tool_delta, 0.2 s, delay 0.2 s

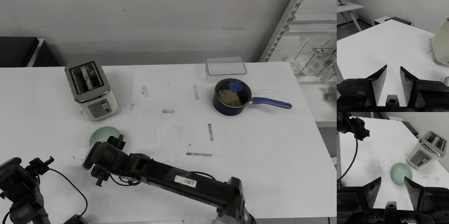R -231 680 229, -62 66 43, 39 -22 89, 60. L -490 703 194, -56 58 59, 73 0 68, 34. Camera 862, 0 86 51, 100 0 0

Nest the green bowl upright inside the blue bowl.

done
